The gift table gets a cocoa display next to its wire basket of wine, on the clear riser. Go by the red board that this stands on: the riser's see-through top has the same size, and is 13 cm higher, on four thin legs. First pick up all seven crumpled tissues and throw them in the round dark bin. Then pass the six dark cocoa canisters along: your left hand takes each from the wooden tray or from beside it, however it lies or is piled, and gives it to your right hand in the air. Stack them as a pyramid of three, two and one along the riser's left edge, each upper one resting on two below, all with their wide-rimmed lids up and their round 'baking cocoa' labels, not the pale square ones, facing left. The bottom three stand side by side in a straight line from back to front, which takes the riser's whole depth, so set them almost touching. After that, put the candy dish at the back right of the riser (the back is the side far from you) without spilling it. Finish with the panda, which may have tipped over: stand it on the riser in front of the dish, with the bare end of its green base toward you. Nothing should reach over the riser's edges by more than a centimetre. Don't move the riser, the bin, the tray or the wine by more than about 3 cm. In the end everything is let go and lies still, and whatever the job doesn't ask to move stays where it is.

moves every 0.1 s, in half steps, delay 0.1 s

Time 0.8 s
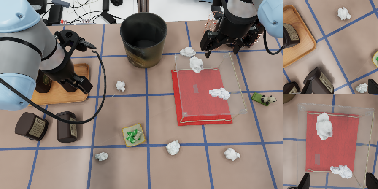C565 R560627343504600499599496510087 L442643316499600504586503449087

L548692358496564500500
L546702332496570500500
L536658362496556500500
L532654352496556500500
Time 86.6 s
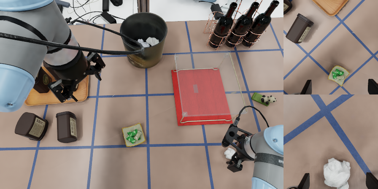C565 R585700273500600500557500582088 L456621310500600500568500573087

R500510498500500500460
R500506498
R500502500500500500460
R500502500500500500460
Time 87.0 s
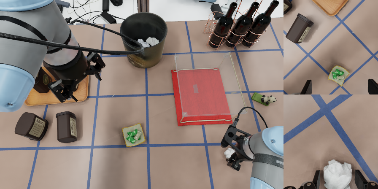C565 R585701273500600500557500582047 L456621310500600500568500573087

R500500500500500500460
R500500500500500500460
R500500500500500500463
R500500500500500500468
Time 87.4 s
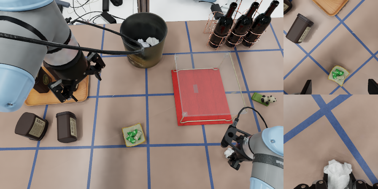C565 R585701273500600500557500582032 L456621310500600500568500573087

R500500500500500500468
R500500500500500500468
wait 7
R500502500
hold
hold
hold
hold
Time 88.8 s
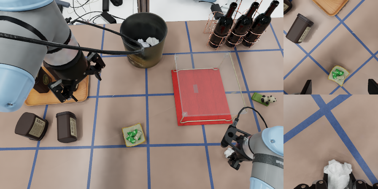C565 R585702273500600500557500582032 L456621310500600500568500573087

R498488498
R498476498
R500464498
R500456502
R500452502
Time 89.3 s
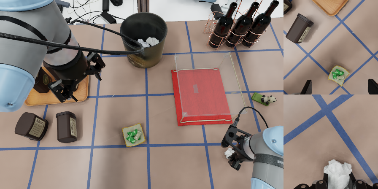C565 R585699273500600500557500582032 L456621310500600500568500573087

R500450502
R500458502
R500458502
R500458502
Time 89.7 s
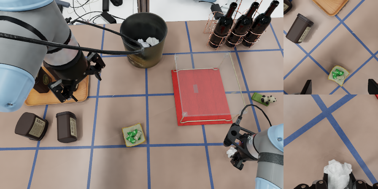C565 R585694273500600500557500582032 L456621310500600500568500573087

R500454502
R500452500
R500450500
R500448500
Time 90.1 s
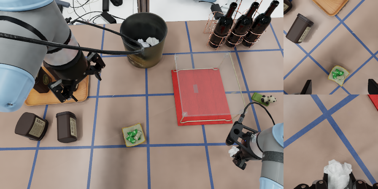C565 R585688273500600500557500582032 L456621310500600500568500573087

R500448500
R500448502
R500460502
R502472502
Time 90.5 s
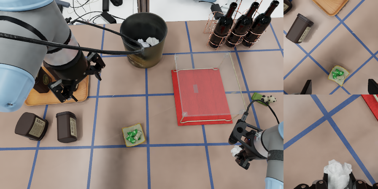C565 R585683273500600500557500582032 L456621310500600500568500573087

R502482500
R500490500
R500494500
R500496502
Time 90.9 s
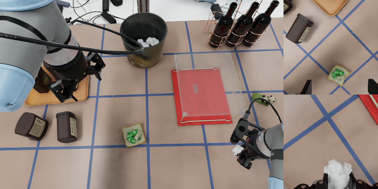C565 R585681273500600500557500582032 L456621310500600500568500573087

R500496502
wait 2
R500494506500498500490
R502482522500494500490
R502464548502488498490
R502444580504482498490
R498424614506476498490
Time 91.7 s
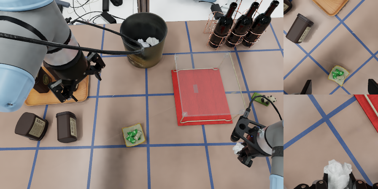C565 R585679276500600501555500584032 L456621310500600500568500573087

R492408650508468498490
R482394684510462498490
R468388714512456498490
R450384742514450498490
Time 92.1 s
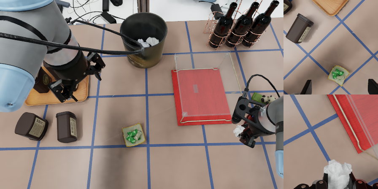C565 R584667295501600504542496591032 L456621310500600500568500573087

R456412692512460498490
R438416708512458498490
R416422722512456498490
R428440678510464500490
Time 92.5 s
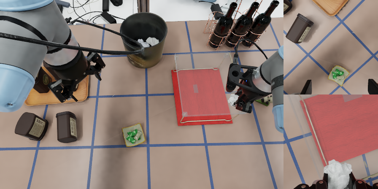C565 R578655321500600510525491596032 L456621310500600500568500573087

R402442700512458500490
R376448714514454500490
R396460672510464500490
R368466688512458500490
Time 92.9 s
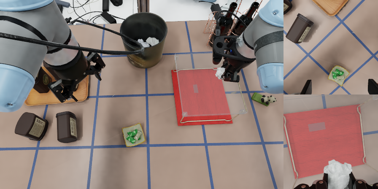C565 R566648346498599515508485599032 L456621310500600500568500573087

R342474696512456500490
R368482654510464500490
R342490662512460500490
R322500658512458500490
